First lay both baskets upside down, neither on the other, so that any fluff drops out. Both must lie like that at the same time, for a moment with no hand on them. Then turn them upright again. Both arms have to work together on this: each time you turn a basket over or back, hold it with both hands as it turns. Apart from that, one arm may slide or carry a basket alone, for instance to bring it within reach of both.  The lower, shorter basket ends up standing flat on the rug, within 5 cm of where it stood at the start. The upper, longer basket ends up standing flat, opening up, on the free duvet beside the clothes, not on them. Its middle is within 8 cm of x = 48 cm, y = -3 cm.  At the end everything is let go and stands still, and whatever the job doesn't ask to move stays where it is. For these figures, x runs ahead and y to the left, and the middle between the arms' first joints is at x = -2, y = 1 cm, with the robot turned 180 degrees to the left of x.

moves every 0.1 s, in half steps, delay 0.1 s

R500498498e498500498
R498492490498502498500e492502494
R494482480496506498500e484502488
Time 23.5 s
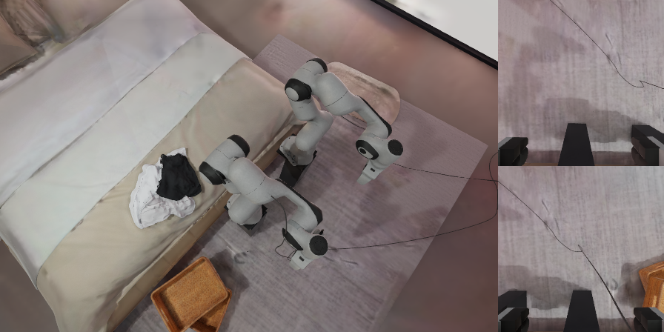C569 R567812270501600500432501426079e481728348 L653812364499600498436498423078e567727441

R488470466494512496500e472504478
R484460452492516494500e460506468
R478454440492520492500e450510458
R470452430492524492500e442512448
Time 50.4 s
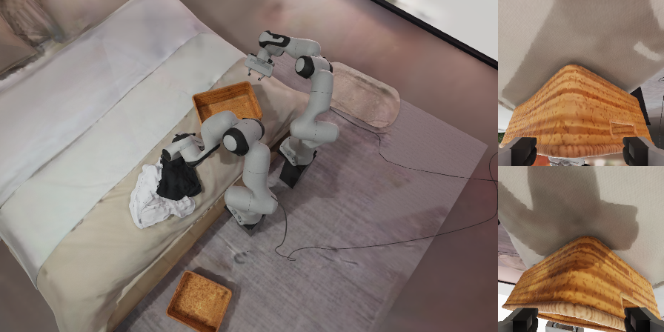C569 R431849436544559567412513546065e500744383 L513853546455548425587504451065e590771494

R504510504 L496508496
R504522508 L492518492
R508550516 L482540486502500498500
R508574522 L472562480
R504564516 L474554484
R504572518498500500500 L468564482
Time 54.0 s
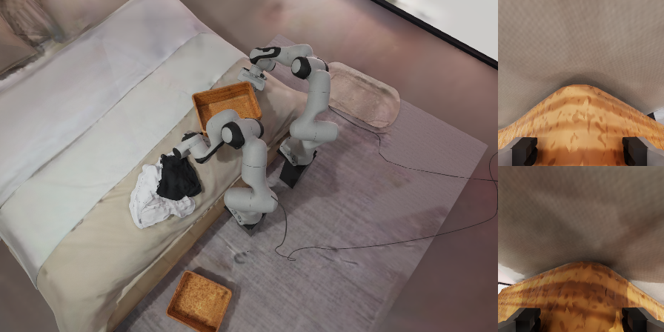C569 R438871449545558568412512547061e499757394 L501872532457554428587504451064e586772494

R530382546504502506500 L448384454498498514500
R520346544512504514500 L436354446502498522500
R528368540512502510508 L438380440498496520500
R528364532516504512500 L434376434502494524500
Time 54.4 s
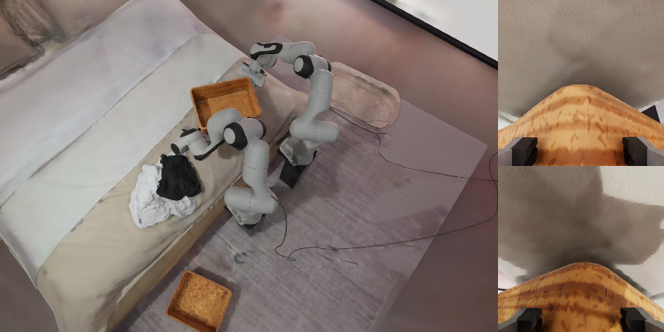C569 R434861451540560569412505547059e501753391 L500860534453555431586511450064e588766492

R522374528520506518500 L428388430504494530500
R514372526526508524500e510416412 L420388430508492540500
R512376528532510526500e504422414 L416392430510492544500
R512380526534512526500 L416396430512490546500
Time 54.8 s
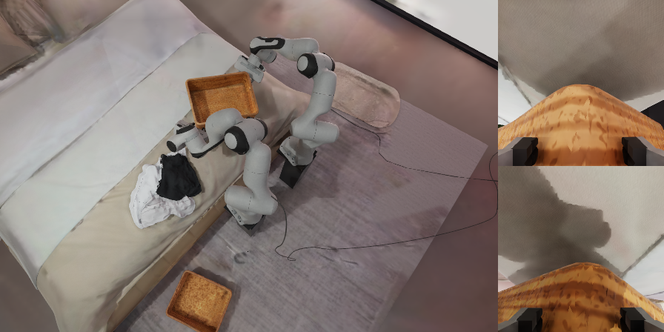C569 R428846452533558575412489547059e502744383 L494846534447554435584526453063e590758488

R516386526536516526500 L416402432512490546500
R520390528538518526500 L416408434512488546508
R522398532540520526500 L416412436510488546500
R524402534540520524508 L416412440510488546500
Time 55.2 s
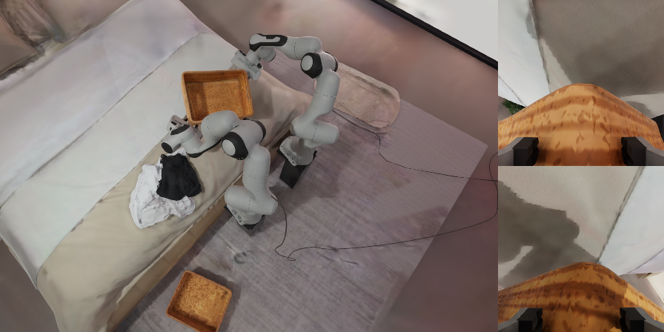C569 R421833451526551582418468547058e500738376 L488834531439550439578547460063e593754485

R524408536542524524500 L414416440510488546500
R524410538544526522500 L414416440510486548500
R524414540544528522500 L414420440508484548500
R524418542544530522500 L414422442508482548500
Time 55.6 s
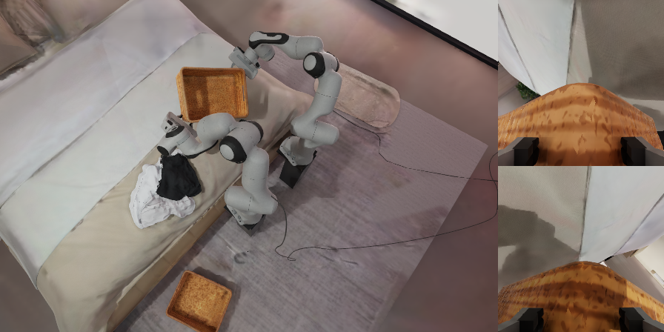C569 R415823450524541588427448544057e497736373 L483826530432544441569565469062e594753484

R528424544542532522500 L416426446506482548500
R530432546540532524500 L416430450506480550508
R534442548540534524500 L420432456504480550500
R536450552538534524508 L422432460504478552500
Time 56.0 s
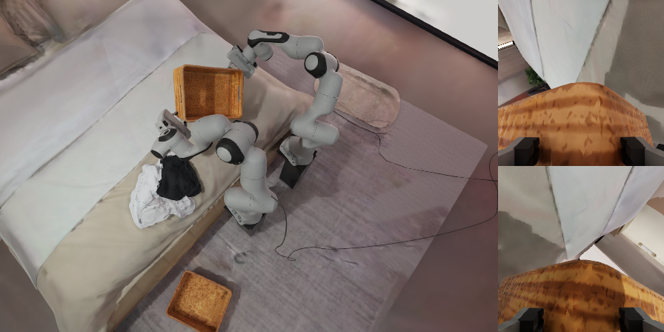C569 R410814449527528592440430539057e493736372 L478821528430539440559579482061e595754484

R540460554536536524500 L426434464502476552500
R542468556534536524500 L430436464502474552500
R544478558532538526500 L434440464504472550500
R546486558530538526500 L438442464506468548500
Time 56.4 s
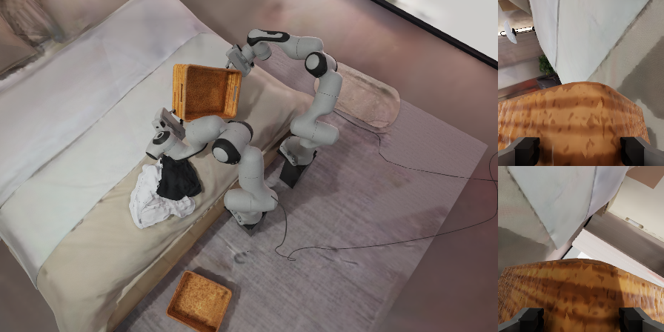C569 R408808449535515592455416531057e488738373 L475818529428531438544589494061e596758487

R546492556528538528500e476532530 L438446464508466548500
R546496556526540528500e476534530 L436448464508466546500
R546496556524540528500 L436450464510466546500
R546496556522542530500 L436452464510464544500
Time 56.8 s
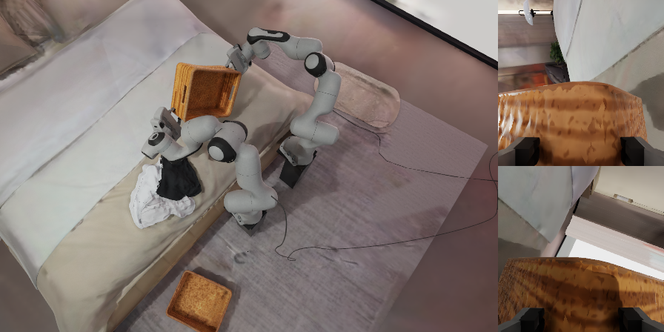C569 R407806450544507589471407522056e483742376 L473816530430526433529596507061e595763490

R548498554520542532500 L438452464510464542500
R548500554518542534500 L440452464512464542500
R550502552516542534508 L440452464512466542500
R550502552516544536500 L440452462514466540500
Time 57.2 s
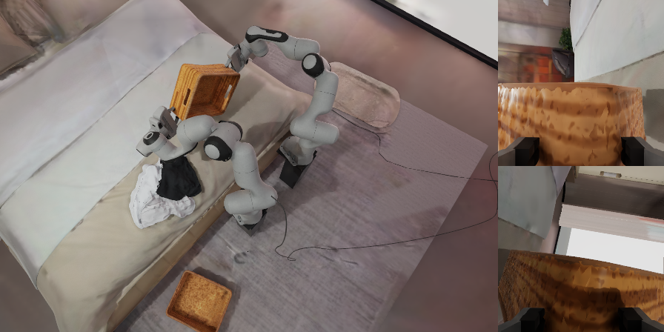C569 R406805451554504584489401512055e478747378 L472816530436524427512597521061e593769493

R548502552514544536500 L440450462514466540500
R546502550512542538500 L442450462514466538500
R546504550510542538500 L442446462514466538500
R546504548510540540495 L444448462516466538500
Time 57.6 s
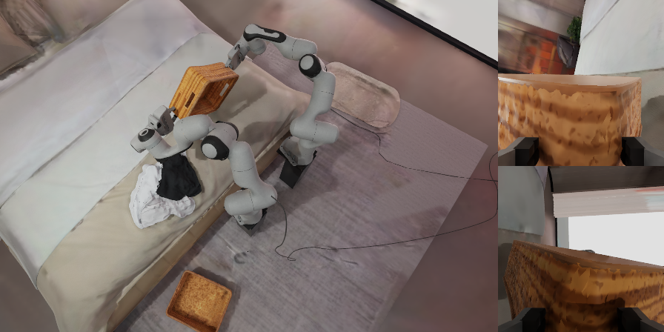C569 R405804451564507577509400502054e474751380 L470815531441527424497594535060e589773495

R544508548508540542495 L446450462516466538500
R540510548508538542495 L444454460516468538500
R536514548506536544495 L442458460518468536500
R530518550506534544495 L438462458518468536500
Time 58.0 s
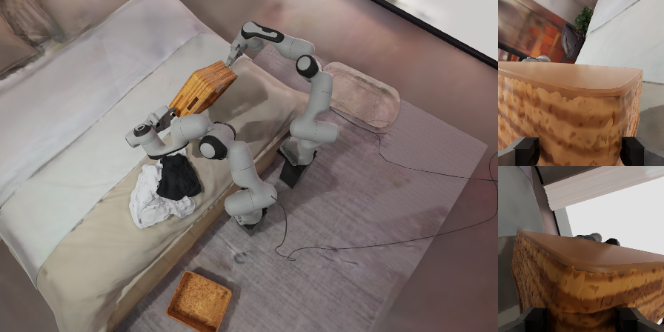C569 R405804451571514569528404491050e471754381 L469814533446533422482585549061e585775495

R524522552504532546495 L432468458518470536500
R518524552504532546495 L428470458518472536500
R510528556504530546500 L424476458520474536500
R504532558504528546500 L418480458520474536500
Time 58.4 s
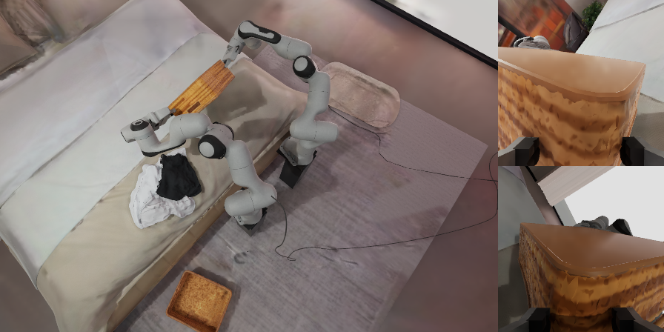C569 R402806451573526563546413481046e469757383 L466816535449541424468573561061e581776495

R498538562504526548500 L412486462520478536500
R492542564504522550500 L404492464520480536500
R486548568506520552500 L402502464520484536500
R484552570508518552500 L400510462520486536500
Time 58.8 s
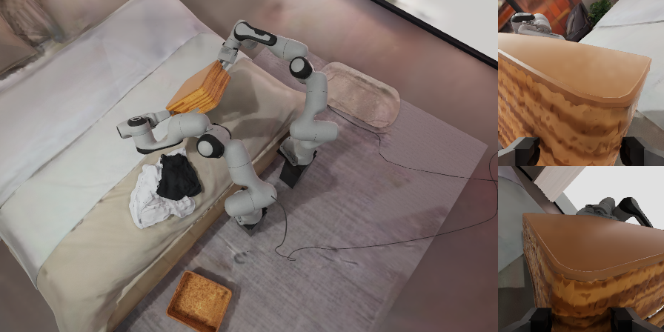C569 R397811452571538559562427472044e466763385 L461819537450549429455556570060e577778495

R484558572508516550500 L400522460520486538500
R484562572510514550500 L402530458522486538500
R486568572512512548500 L402542456522488538500
R486570574514510548500 L402550454520490538500
